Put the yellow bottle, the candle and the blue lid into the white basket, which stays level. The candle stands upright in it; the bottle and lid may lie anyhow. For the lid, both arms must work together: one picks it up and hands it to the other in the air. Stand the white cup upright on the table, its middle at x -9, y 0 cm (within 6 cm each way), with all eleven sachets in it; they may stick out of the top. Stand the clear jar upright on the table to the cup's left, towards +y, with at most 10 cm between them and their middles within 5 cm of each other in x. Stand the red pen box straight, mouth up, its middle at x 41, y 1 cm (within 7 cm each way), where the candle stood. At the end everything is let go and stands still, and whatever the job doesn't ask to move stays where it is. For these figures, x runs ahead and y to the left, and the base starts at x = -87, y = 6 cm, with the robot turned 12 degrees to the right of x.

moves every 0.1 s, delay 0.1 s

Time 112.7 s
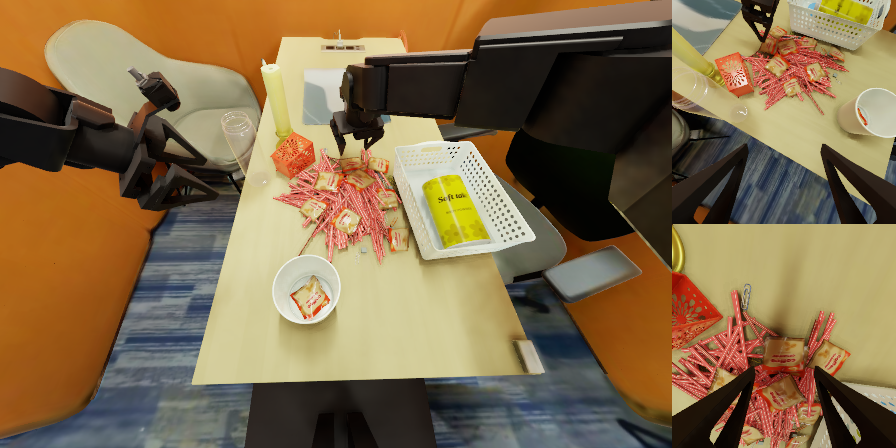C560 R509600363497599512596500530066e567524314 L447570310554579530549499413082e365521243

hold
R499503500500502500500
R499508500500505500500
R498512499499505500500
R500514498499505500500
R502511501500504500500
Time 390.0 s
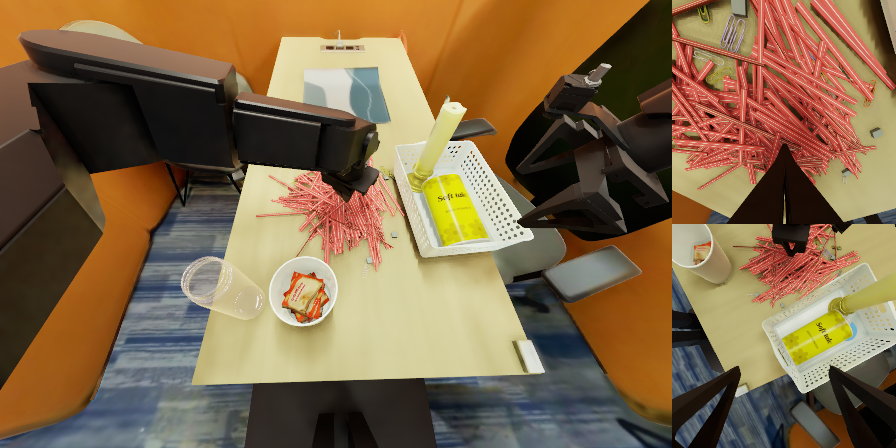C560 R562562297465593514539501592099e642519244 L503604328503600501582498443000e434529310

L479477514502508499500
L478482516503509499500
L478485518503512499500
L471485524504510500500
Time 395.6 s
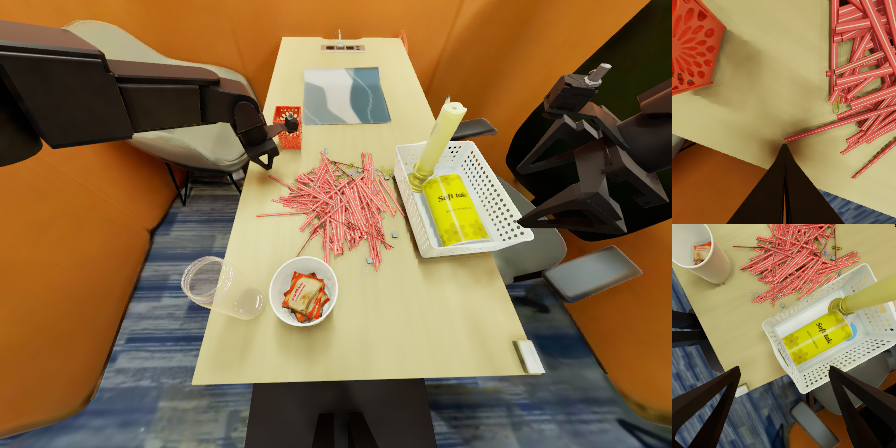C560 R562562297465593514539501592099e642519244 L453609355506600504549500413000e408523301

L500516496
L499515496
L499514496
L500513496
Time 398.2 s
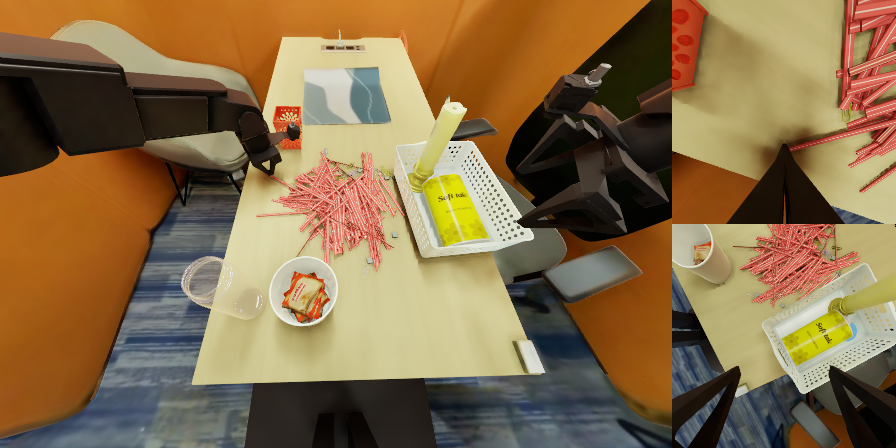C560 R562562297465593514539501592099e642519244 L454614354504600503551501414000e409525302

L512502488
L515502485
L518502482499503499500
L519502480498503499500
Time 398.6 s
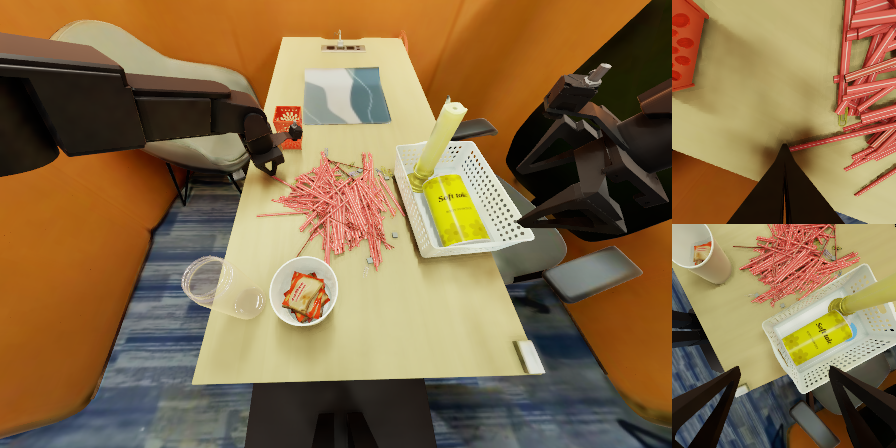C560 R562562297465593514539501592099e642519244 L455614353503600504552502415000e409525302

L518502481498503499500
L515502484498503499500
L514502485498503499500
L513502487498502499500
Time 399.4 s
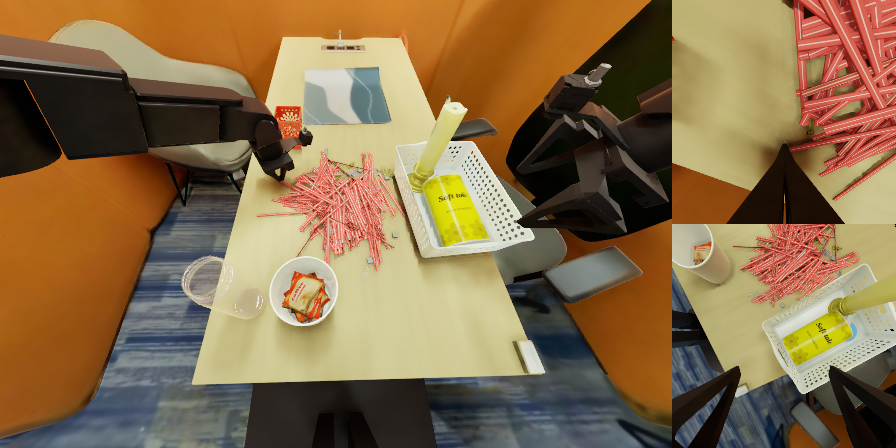C560 R562562297465593514539501592099e642519244 L461614349503600505552502414000e410525302

L510502488498503499500
L509502490498503499500
L507502491498502499500
L507502491498502499500
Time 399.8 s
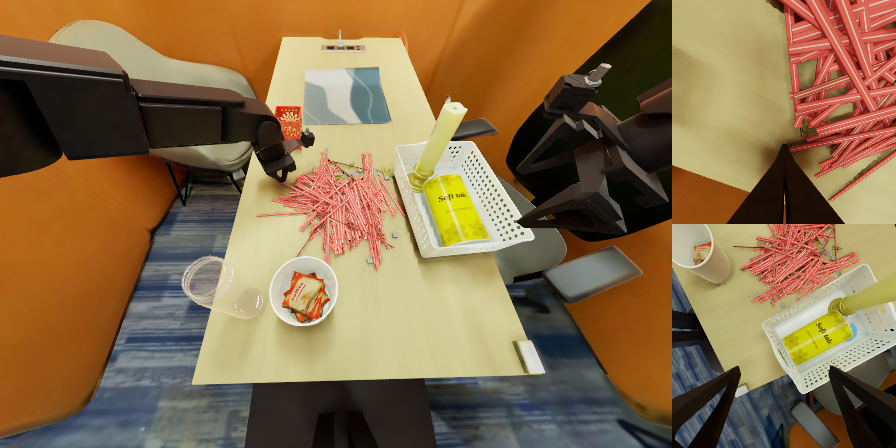C560 R562562297465593514539501592099e642519244 L463614348503600504551502414000e410526302

L507502491498502499500
L507502491498502499500
L507502491
L506502491
L506502492
L507502492
L506502492
L506502492
L506502492
L511501488498503498500
L515500484497504498500
L513495485497504498500
L510491490497504498500
L505487494498502498500
L501483498
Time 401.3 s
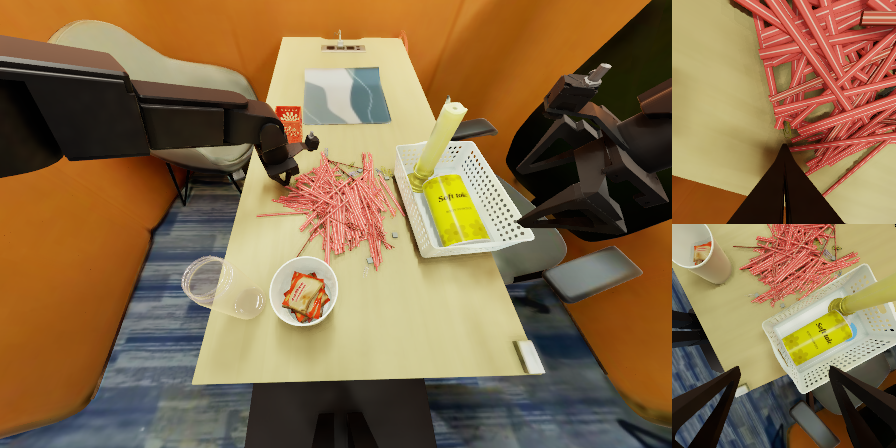C560 R562562297465593514539501592099e642519244 L465614345504600501548499412000e410526302

L496478493500499498500
L491476490501497498500
L482473483502496498500
L477470479502495499500
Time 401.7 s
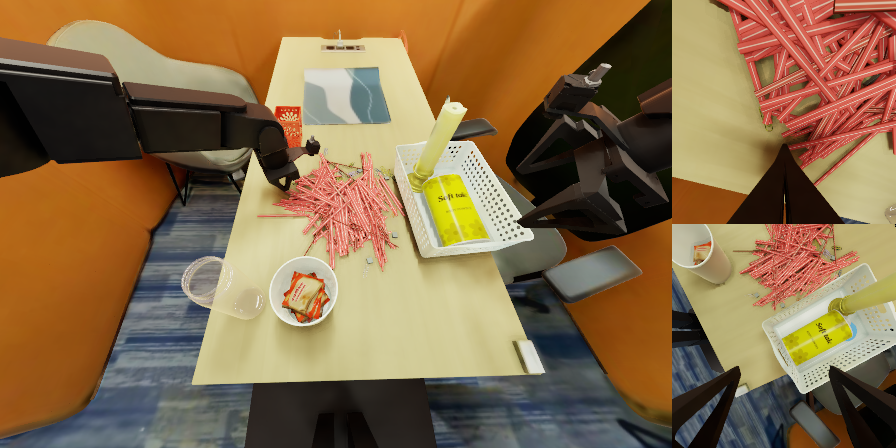C560 R562562297465593514539501592099e642519244 L465612339504600499549497413000e407525300

L485475486502497498500
L490483484502498498500e476496483
L489487482502496498500e476499482
L487488479502496497500
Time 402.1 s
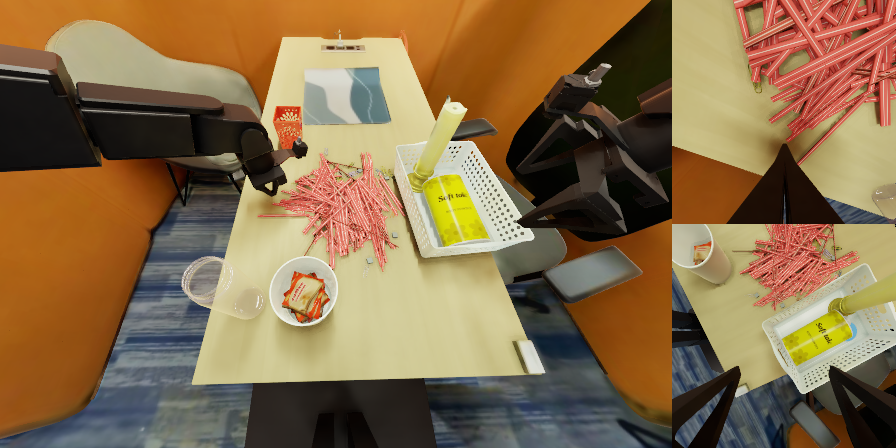C560 R562562297465593514539501592099e642519244 L459608331503600500553498415000e399523295

L490491485501497498500
L494491489
L493491491502498499500
L490493490
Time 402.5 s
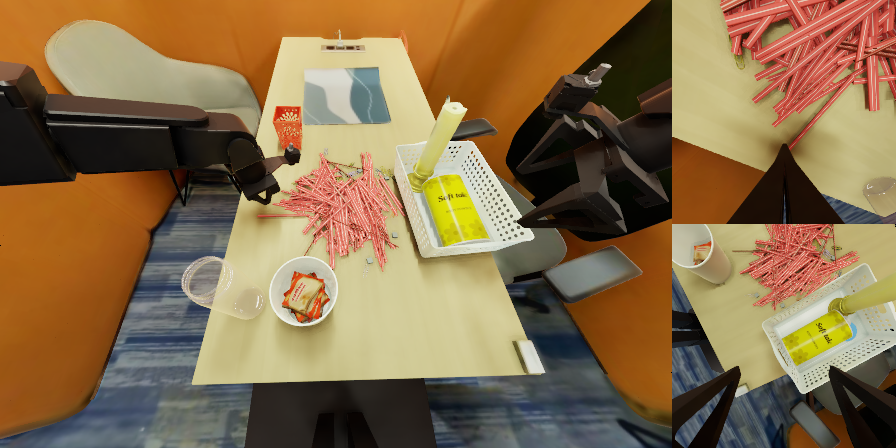C560 R562562297465593514539501592099e642519244 L457608325505600500555497417000e394523291

L491493492
L493493494
L494492498
L494493498502498499500
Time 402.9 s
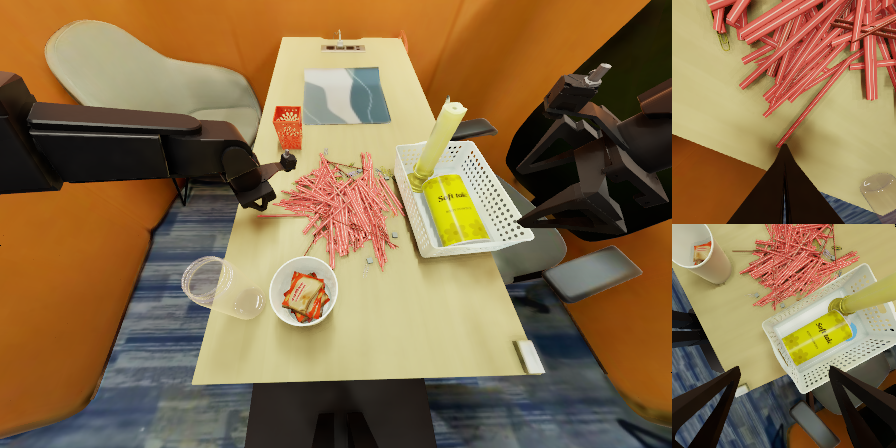C560 R562562297465593514539501592099e642519244 L456608321504600500556497417000e392524289

L494493498502497499500
L494494495
L494494497
L495493500
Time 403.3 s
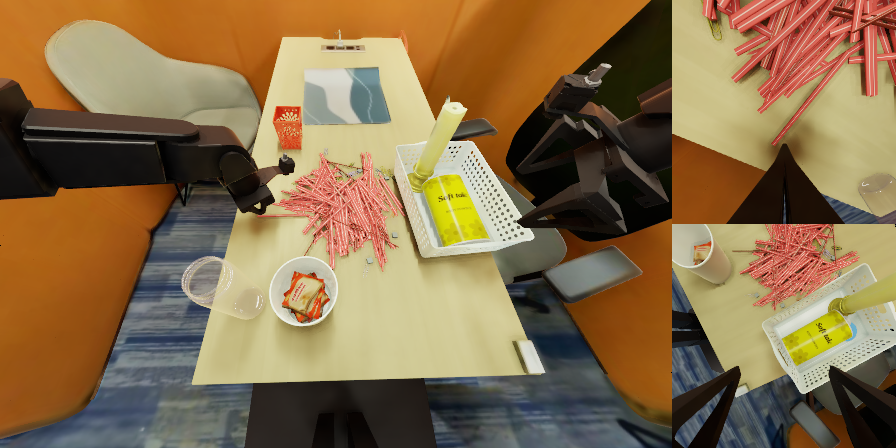C560 R562562297465593514539501592099e642519244 L455609319505600500557497418000e391524288

L495491503
L495491504
L496491504
L495491504
L497491504
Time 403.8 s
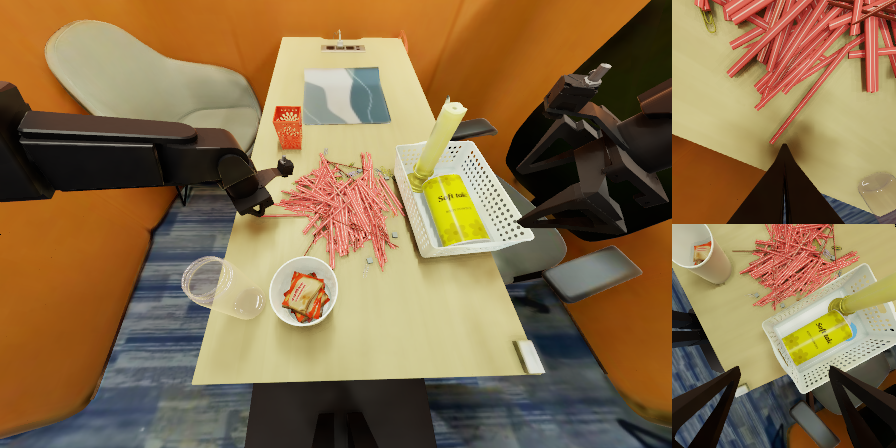C560 R562562297465593514539501592099e642519244 L454609318505600499557497418000e390524287

L499493503
L501495504
L500496504
L500496503
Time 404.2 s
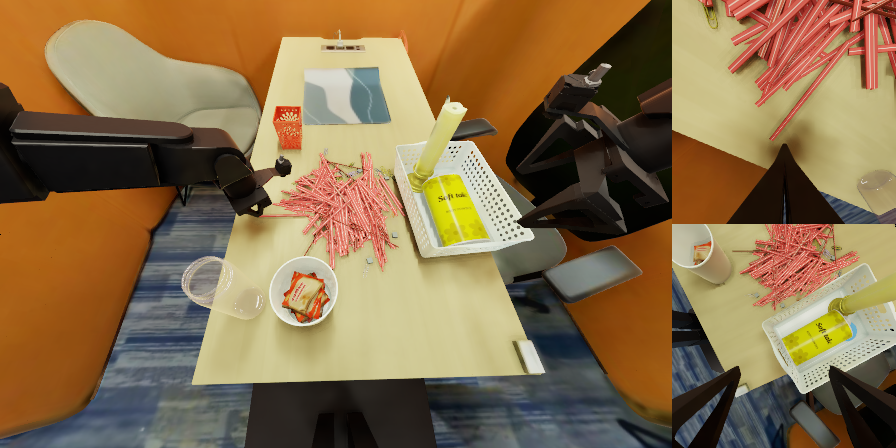C560 R562562297465593514539501592099e642519244 L454609318505600500557497418000e389524286

L499497503
L499499501
hold
hold
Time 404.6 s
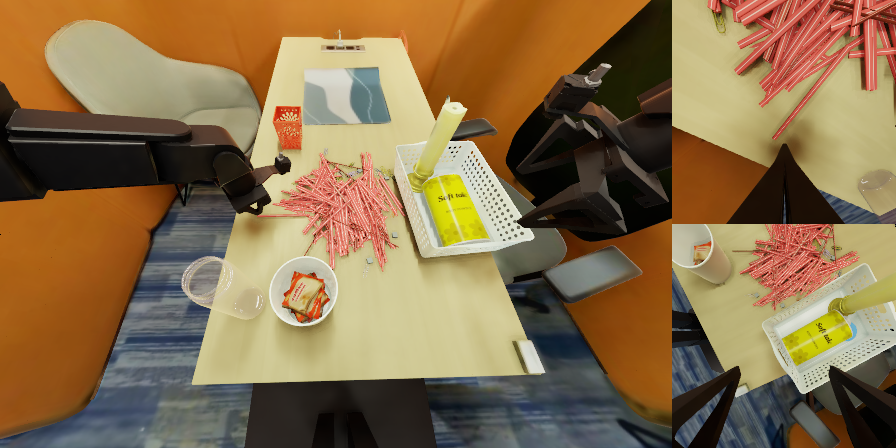C560 R562562297465593514539501592099e642519244 L454608318505600501558498418000e389523286

hold
L501500500500502501522
L503500501500505501522
L506499502500509501515
L507499503500512502500
L508501505500514503500
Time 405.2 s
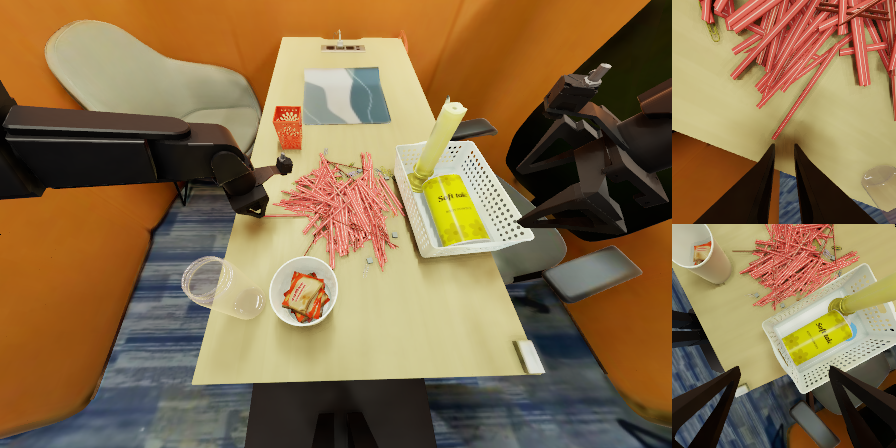C560 R562562297465593514539501592099e642519244 L454607318505600501549498413021e390523287

L512501505500517503500
L513501505499518503500
L512502506500518504500
L512504506501517503500
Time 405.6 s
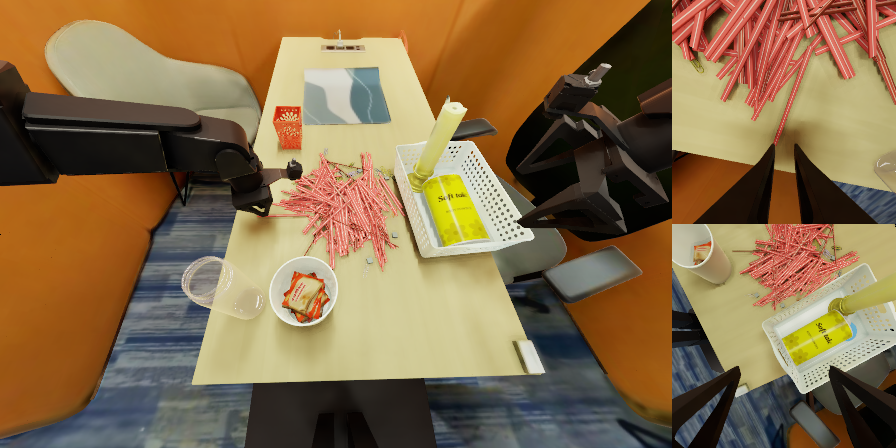C560 R562562297465593514539501592099e642519244 L457607319503600500529499404021e393521290

L513505504500516502500e516504512
L511506504500513502500e514506510
L512506504499510501500
L512507500499508501500
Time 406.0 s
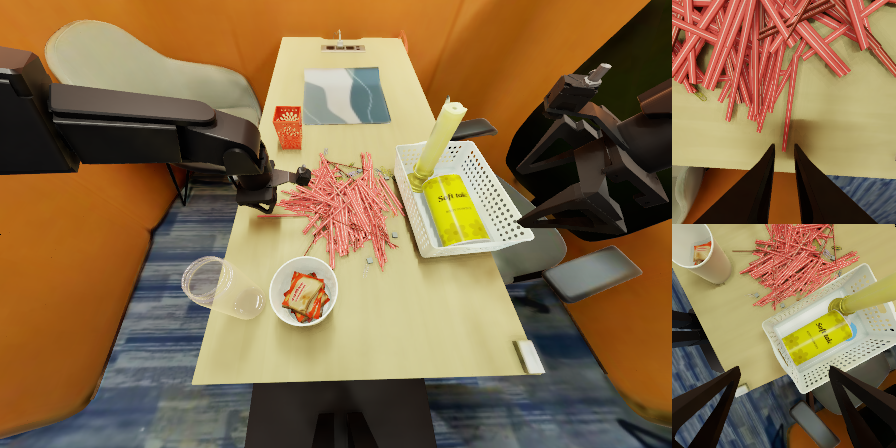C560 R562562297465593514539501592099e642519244 L460607321500600500509500400021e397521293

L510508500500506501500
L507508498499504500500
L505509498
L504511497
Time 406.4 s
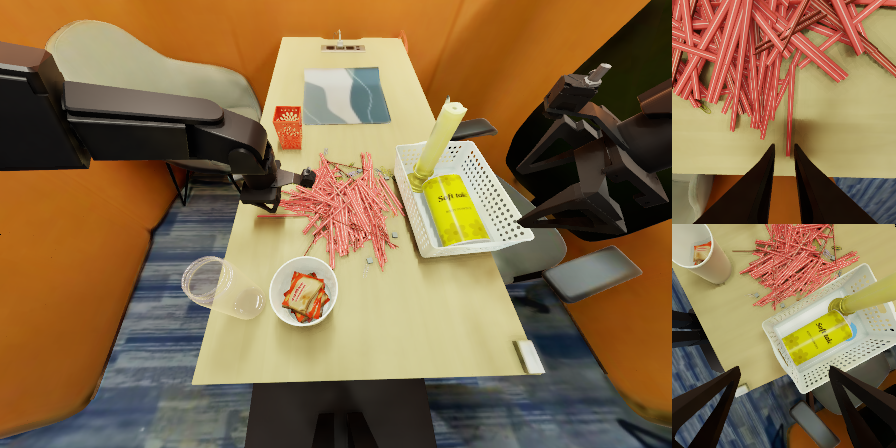C560 R562562297465593514539501592099e642519244 L461607322500600502503502400021e399521295

L505513496
L505514496
L505514496
L504514496
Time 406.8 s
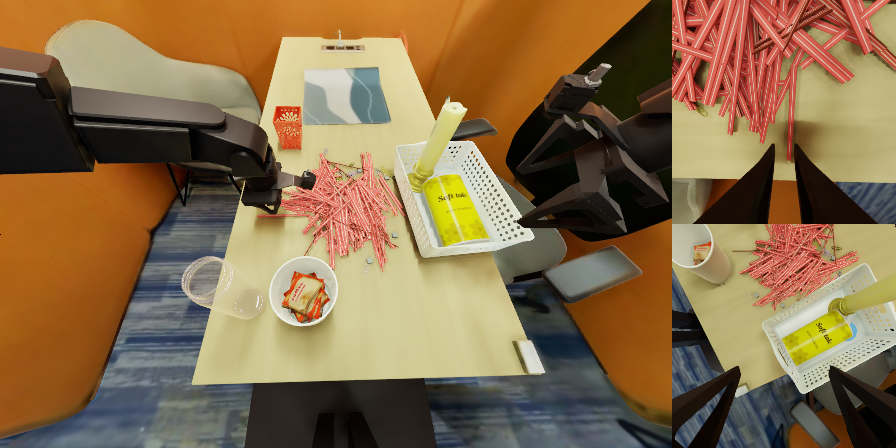C560 R562562297465593514539501592099e642519244 L461610322500600502503502400021e399522295

L504513496
L504512496
L505512496
L505511496
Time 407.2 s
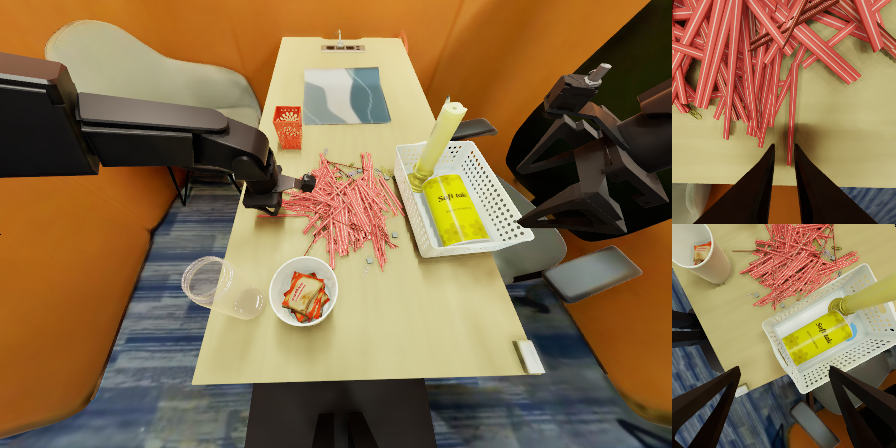C560 R562562297465593514539501592099e642519244 L461611322500600502503502400021e400523295

L505511496
L504509496
L504508496
L504508496
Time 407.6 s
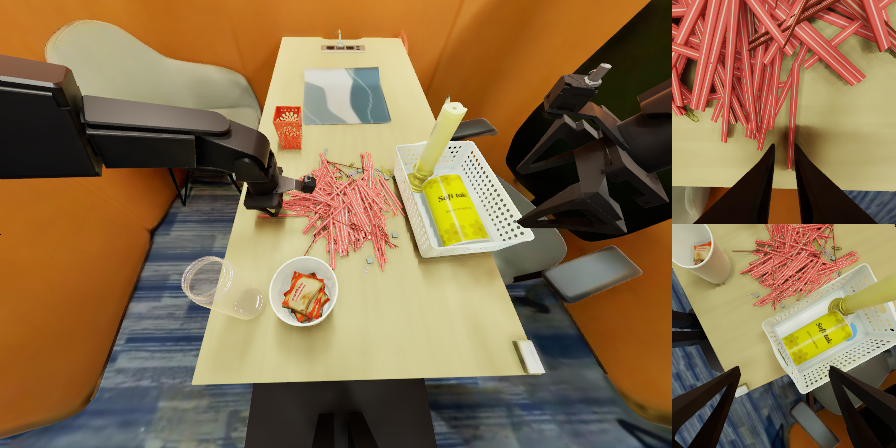C560 R562562297465593514539501592099e642519244 L461612322500600502503502400021e400524296

L504508496
L504508496
L504506496
L502502499
hold
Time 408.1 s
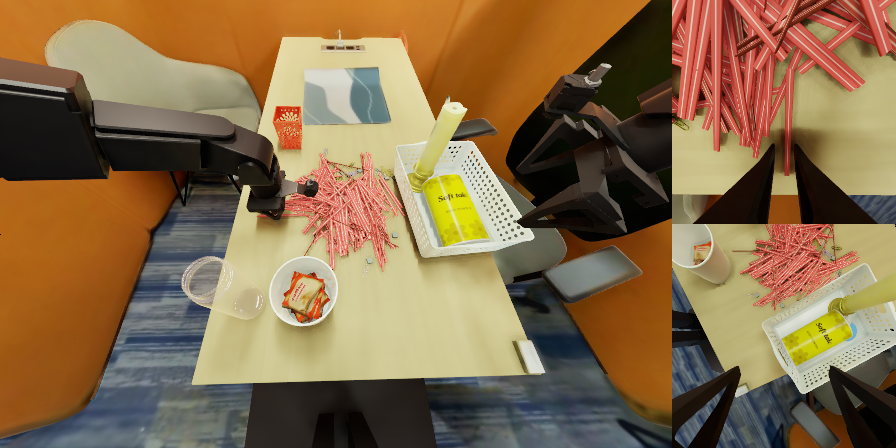C560 R562562297465593514539501592099e642519244 L462614321500600500502500400021e401525296

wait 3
L501501498500500500495
L501501497500500500495
L501501497500500500494
L500501498500500500494
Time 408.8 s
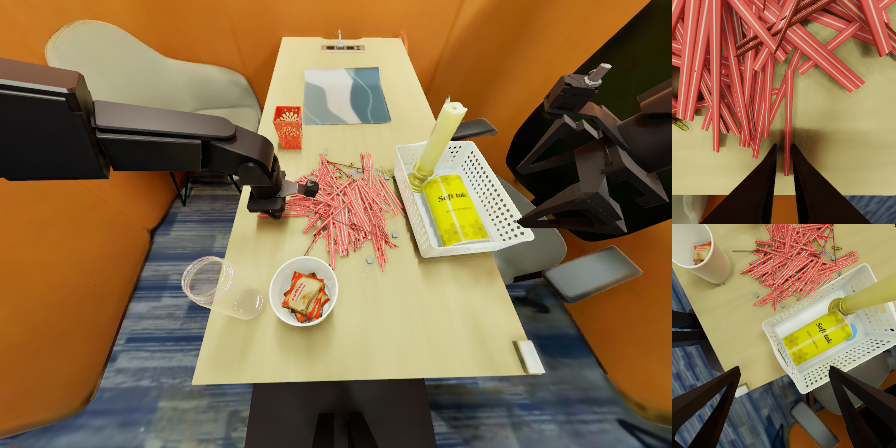C560 R562562297465593514539501592099e642519244 L462614321499600500502500400016e401525296

L500501498500500500494
L500501499500500500495
hold
hold
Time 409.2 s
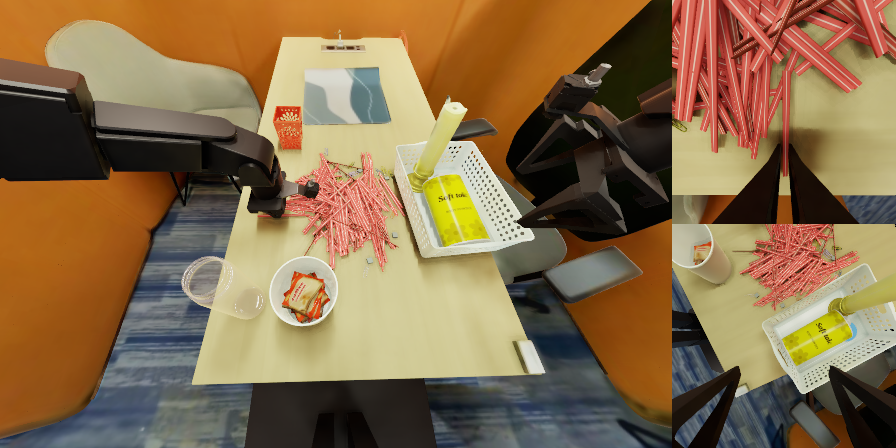C560 R562562297465593514539501592099e642519244 L463614321499600500501500400006e401525296

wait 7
L500497501
L500493503
L500488504
L500483506
L504484507500502499500
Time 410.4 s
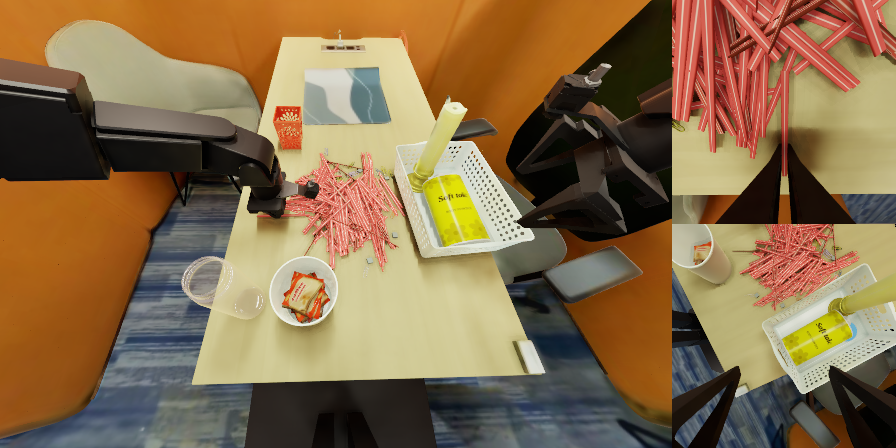C560 R562562297465593514539501592099e642519244 L462614320499600499501499400006e402525297

L506484510501504499500
L511487512501506499500
L514487513501507499500
L515488516502509499500
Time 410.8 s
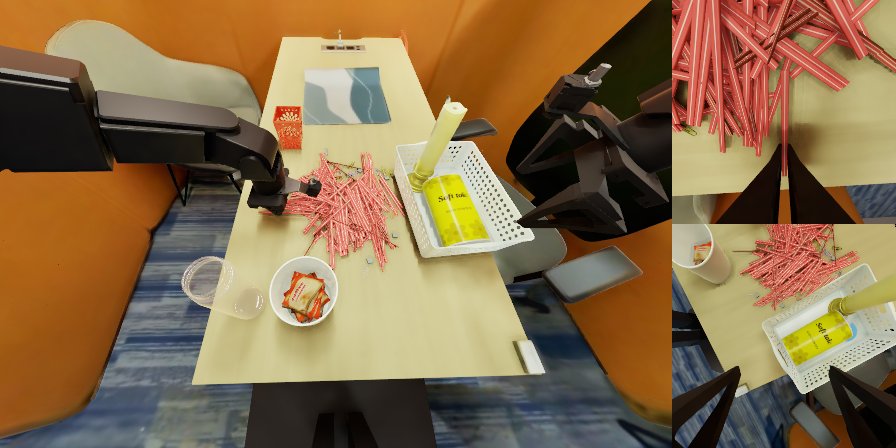C560 R562562297465593514539501592099e642519244 L464612321498600498493498400006e404523298

L514489516502509499500
L511490515503507500500
L509491514502505500500
L508491512502505499500
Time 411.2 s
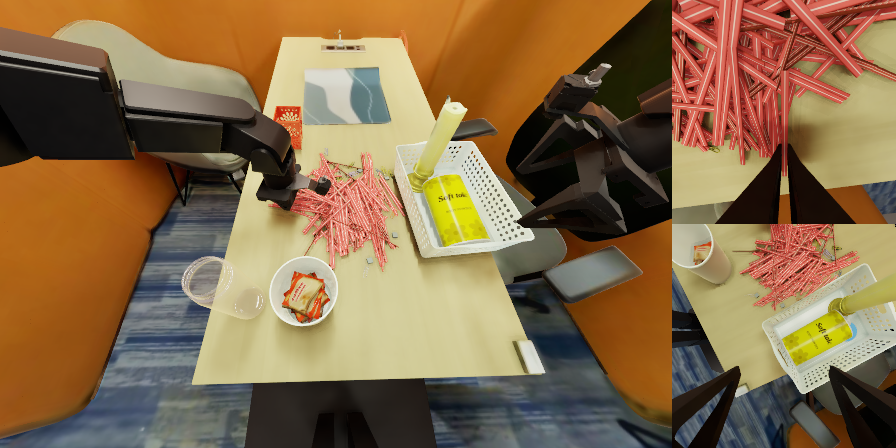C560 R562562297465593514539501592099e642519244 L469611324499600497481497402006e409523302

L507492512502504499500
L506492510502504499500
L506493510502503500500
L505494508
